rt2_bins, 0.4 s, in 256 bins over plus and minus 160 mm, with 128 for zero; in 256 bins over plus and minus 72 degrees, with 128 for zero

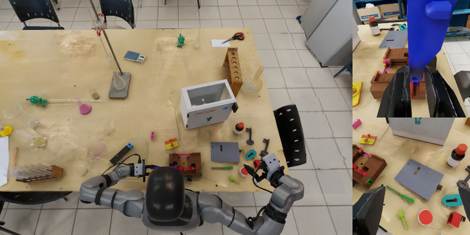R 168 -342 251, 68 42 -61, 51 -86 -2, 80. L 155 68 123, 8 -99 -9, -99 -7 -10, 15. Camera -12 -25 1024, 44 1 -90, 0 -100 -1

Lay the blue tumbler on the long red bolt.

0 128 128 128 128 128 128 0 129 118 138 109 156 142 255
